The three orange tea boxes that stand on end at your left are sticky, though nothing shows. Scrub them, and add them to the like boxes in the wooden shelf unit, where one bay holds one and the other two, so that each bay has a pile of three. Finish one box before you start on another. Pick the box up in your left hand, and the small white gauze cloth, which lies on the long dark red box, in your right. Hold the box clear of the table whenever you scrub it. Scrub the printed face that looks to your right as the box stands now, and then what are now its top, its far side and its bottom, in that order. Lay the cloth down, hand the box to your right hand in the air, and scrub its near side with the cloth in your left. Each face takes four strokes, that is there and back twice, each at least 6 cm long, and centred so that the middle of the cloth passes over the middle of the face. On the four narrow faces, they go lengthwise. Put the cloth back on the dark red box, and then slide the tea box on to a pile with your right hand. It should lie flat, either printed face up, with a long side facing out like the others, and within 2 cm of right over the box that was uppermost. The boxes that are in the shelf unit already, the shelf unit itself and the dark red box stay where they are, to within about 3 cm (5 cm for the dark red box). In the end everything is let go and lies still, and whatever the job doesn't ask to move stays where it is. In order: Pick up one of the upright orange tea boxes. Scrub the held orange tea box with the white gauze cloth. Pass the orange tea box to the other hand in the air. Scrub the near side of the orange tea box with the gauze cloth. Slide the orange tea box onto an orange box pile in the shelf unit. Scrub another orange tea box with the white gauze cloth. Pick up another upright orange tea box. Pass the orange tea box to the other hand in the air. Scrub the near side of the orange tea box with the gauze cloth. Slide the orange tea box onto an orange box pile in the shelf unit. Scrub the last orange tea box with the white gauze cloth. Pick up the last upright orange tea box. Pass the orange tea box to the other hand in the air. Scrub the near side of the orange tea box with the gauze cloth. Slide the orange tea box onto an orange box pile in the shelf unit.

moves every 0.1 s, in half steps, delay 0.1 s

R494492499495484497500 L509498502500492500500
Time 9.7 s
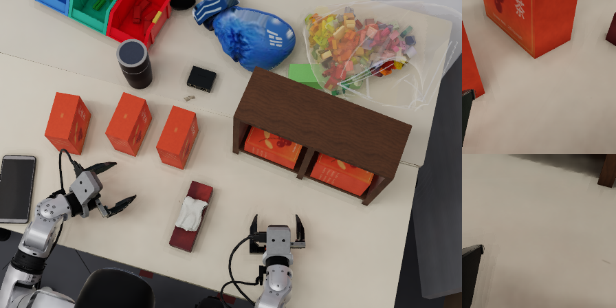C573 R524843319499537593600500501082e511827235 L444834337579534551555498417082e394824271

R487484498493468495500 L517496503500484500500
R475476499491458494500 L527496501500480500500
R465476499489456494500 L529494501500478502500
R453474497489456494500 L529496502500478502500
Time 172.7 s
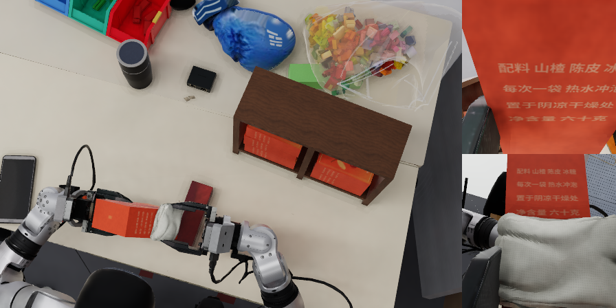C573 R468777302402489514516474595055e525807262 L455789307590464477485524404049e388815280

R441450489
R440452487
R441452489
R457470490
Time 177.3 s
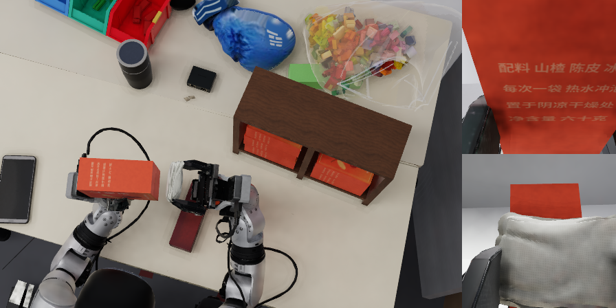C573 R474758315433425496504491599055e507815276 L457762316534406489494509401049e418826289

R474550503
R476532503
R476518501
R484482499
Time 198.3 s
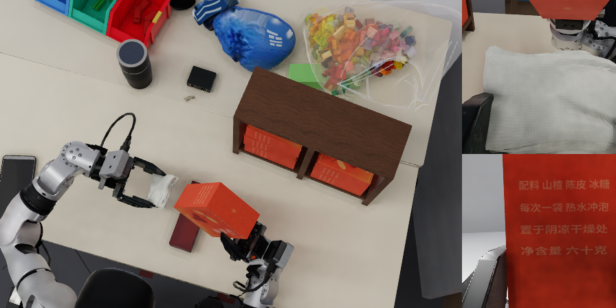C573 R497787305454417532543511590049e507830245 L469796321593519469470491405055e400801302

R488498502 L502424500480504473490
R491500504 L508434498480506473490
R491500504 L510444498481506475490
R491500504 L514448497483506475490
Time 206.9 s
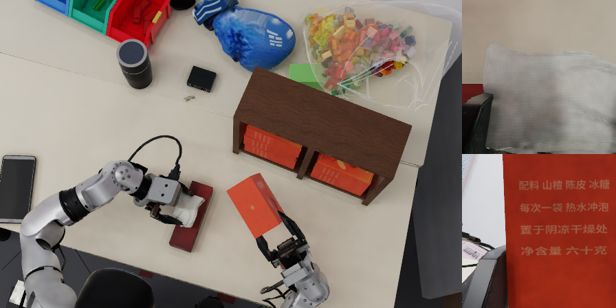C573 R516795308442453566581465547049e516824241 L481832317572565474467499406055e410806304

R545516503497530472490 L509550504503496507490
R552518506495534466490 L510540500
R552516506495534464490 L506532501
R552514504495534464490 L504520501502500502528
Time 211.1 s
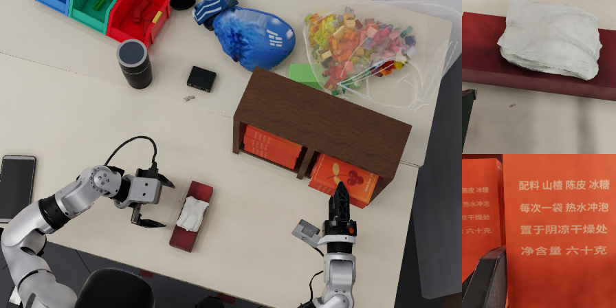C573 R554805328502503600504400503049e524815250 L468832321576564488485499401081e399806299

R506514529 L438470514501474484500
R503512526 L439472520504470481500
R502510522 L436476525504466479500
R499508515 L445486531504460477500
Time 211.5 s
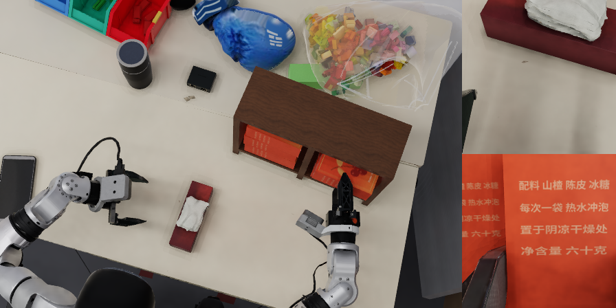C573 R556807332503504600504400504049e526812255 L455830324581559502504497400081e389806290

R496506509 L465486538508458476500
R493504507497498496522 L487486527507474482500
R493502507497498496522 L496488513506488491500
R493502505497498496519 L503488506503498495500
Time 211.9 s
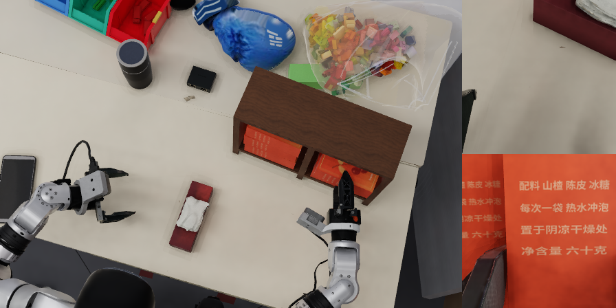C573 R557808333503503600504400503067e526811256 L449830329584550520525497403081e385807282

R493502505 L502494500
R495502505 L502496498
R495502505
R498502502
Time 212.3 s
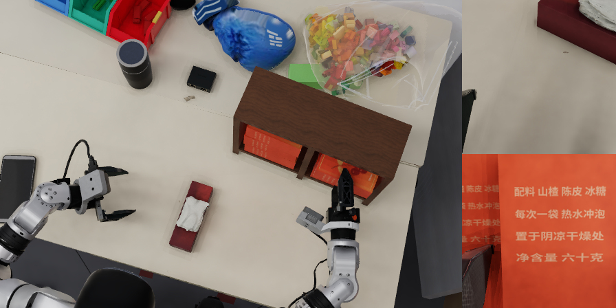C573 R556807334502504600502400504070e526811255 L449829329585549521525497403081e385807282

R495502485
R490500471
R490492459
R492484457
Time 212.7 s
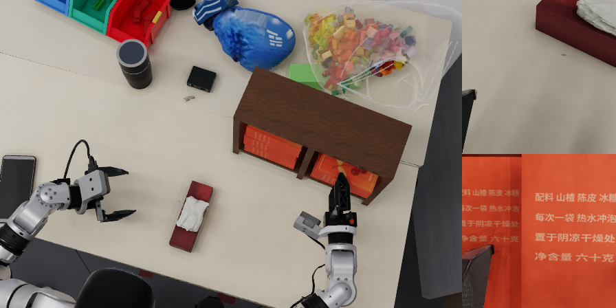C573 R554809330501507600501400507070e525813253 L449829329585549521525497403081e384807282

R496486468
R500486480
R502490491505500503460
R503496493502500502460
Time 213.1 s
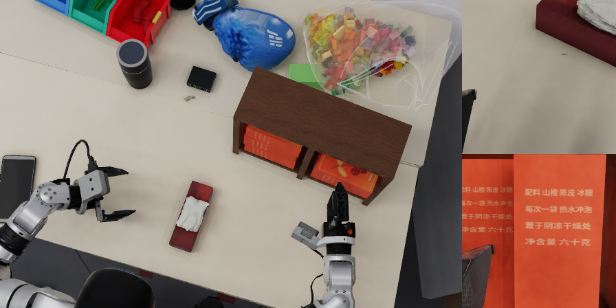C573 R554808326501505600501400505057e525815249 L449829329585549521525497403081e384807282

R503498495500500502467
R505498495500502502487
R505498495
R503498495
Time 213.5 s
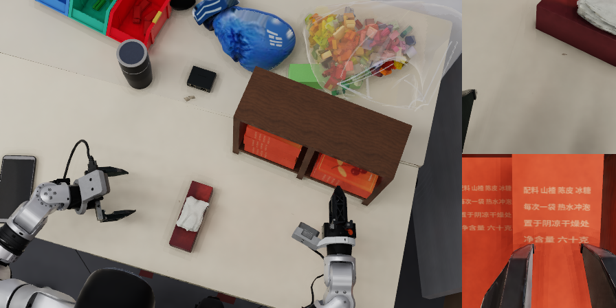C573 R554808326501505600502400505025e525815249 L449829329585549521525497403081e384807282

hold
hold
hold
hold
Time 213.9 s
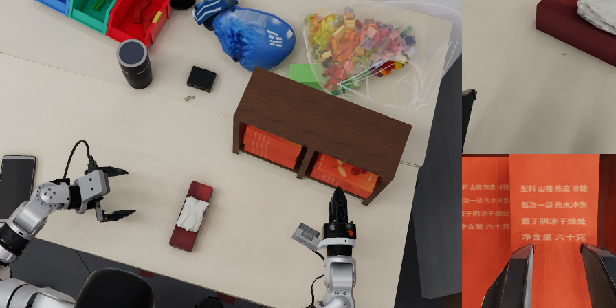C573 R554807325501505600502400505025e525815249 L449829329585549521525497403081e384807282

R504500509
R508500521
R514502532
R515508536
R513512534
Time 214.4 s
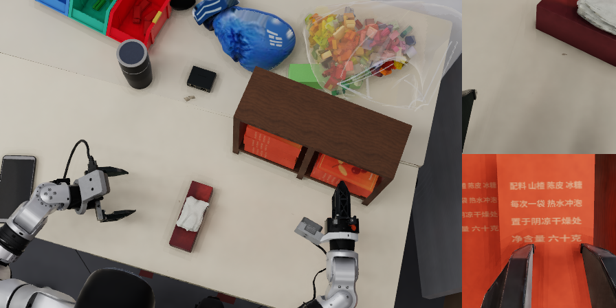C573 R556806330501502600503400502025e526812252 L449829329585549521525497403081e384807282

R512514530
R509512523
R507512517
R497510496
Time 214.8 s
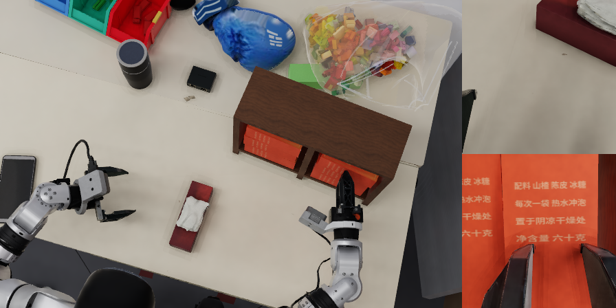C573 R558807334502503600503400503025e527809256 L449829329585549521525497403081e384807282

R490506480
R480496461
R477484456
R480480461506498499500
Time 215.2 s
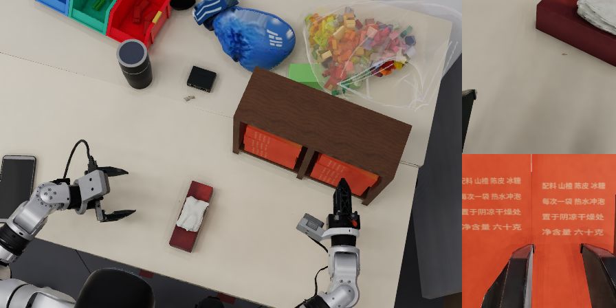C573 R556810329502507600503400507025e526812252 L449829329585549521525497403081e384807282

R484480469506498499540
R487484474504500499540
R489492476502500500540
R492490481504500497524
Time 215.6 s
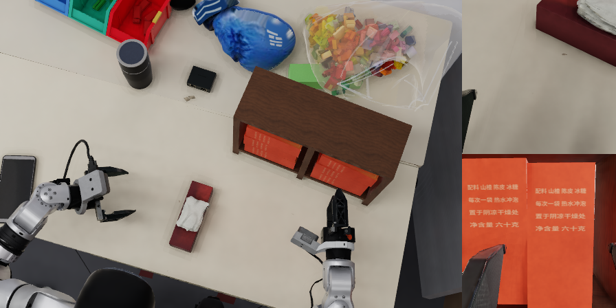C573 R553808323501506600503400505069e524816246 L449829329585549521525497403081e384807282

R493492483502500498512
R493496485
R493496485
R495498485
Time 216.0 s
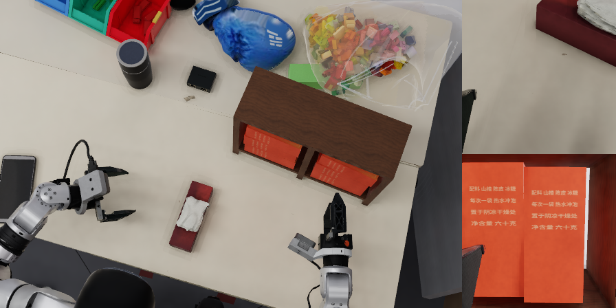C573 R552808320501505600502400505081e523818243 L449829329585549521525497403081e384807282

R496498489
R499498494
hold
hold
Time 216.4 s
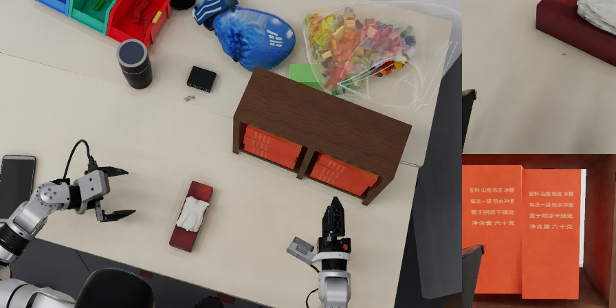C573 R551807319501505600502400505081e523818242 L449829329585549521525497403081e384807282

hold
hold
hold
hold
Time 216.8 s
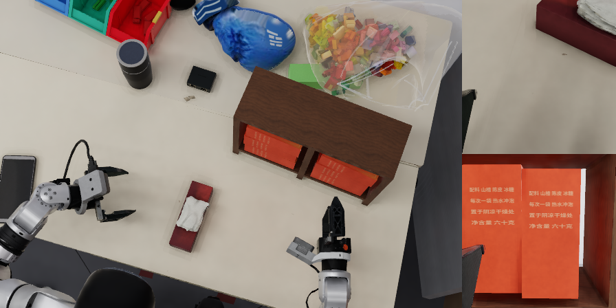C573 R551807319501505600502400505081e523818242 L449829329585549521525497403081e384807282

hold
hold
hold
hold
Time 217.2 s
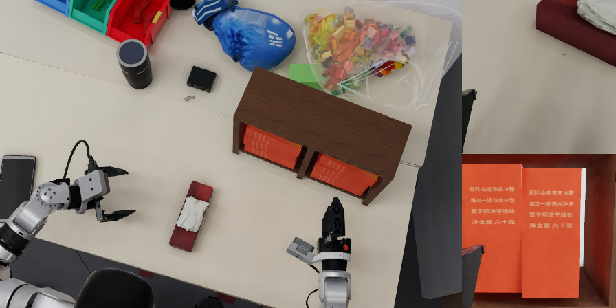C573 R551807319501505600502400505081e523818242 L449829329585549521525497403081e384807282

hold
hold
hold
hold
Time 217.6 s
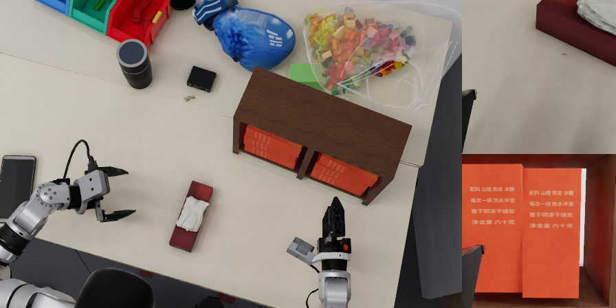C573 R551807319501505600502400505081e523818242 L449829329585549521525497403081e384807282

done
